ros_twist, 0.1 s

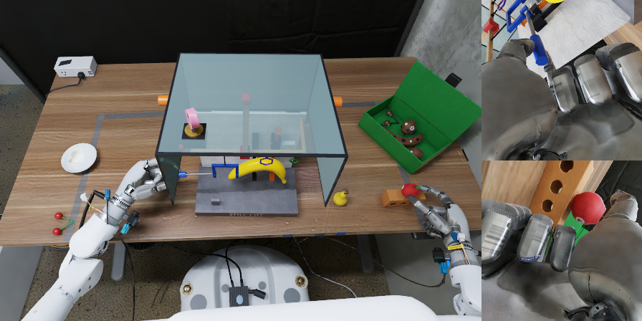R 349 -482 81, 72 61 -33, -47 78 42, 70, tips -71 -126 231, -70 -209 231, -28 -145 132, -7 -147 129, 13 -153 122. L 417 168 171, -8 -100 -5, 99 -8 -10, 11, tips -62 157 215, -64 177 217, -33 152 123, -12 153 120, 8 160 113. Camera 33 31 868, 51 -3 -86, -7 -100 0

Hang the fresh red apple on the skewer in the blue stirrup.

right_twist: {linear: {x: 0.023, y: 0.022, z: -0.012}, angular: {x: 0.00, y: 0.00, z: 0.00}}
right_gripper: {position: 0.072}
right_thumb: {thumb_x: 0.000, thumb_y: 0.000, thumb_z: 0.000}
right_index: {index_x: 0.000, index_y: 0.000, index_z: 0.000}
right_middle: {middle_x: 0.000, middle_y: 0.000, middle_z: 0.000}
right_ring: {ring_x: 0.000, ring_y: 0.000, ring_z: 0.000}
right_little: {little_x: 0.000, little_y: 0.000, little_z: 0.000}
left_twist: {linear: {x: 0.000, y: 0.000, z: 0.000}, angular: {x: 0.00, y: 0.00, z: 0.00}}
left_gripper: {position: 0.006}
left_thumb: {thumb_x: 0.000, thumb_y: 0.000, thumb_z: 0.000}
left_index: {index_x: 0.000, index_y: 0.000, index_z: 0.000}
left_middle: {middle_x: 0.000, middle_y: 0.000, middle_z: 0.000}
left_ring: {ring_x: 0.000, ring_y: 0.000, ring_z: 0.000}
left_little: {little_x: 0.000, little_y: 0.000, little_z: 0.000}
